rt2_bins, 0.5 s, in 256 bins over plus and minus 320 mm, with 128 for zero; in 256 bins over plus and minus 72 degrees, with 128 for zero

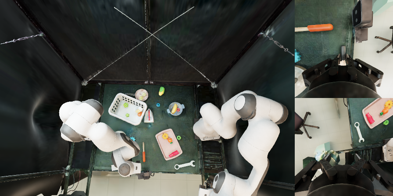R -423 -372 222, 0 0 -100, 98 -19 0, 85. L -287 117 26, 1 0 -100, -100 1 -1, 21. Camera -232 -28 1377, 35 1 -94, 0 -100 -1

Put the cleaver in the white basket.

0 129 128 128 128 128 128 0 129 129 134 128 128 128 255
